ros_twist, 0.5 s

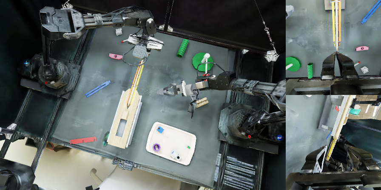R 30 -61 148, -35 87 -35, -37 22 90, 60. L 188 58 119, -29 0 -96, 1 100 -1, 0. Camera -204 -40 936, 24 7 -97, 26 -97 0

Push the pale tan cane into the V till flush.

right_twist: {linear: {x: 0.000, y: 0.000, z: 0.000}, angular: {x: 0.00, y: 0.00, z: 0.00}}
right_gripper: {position: 0.061}
left_twist: {linear: {x: -0.015, y: 0.002, z: -0.002}, angular: {x: 0.00, y: 0.00, z: 0.00}}
left_gripper: {position: 0.001}
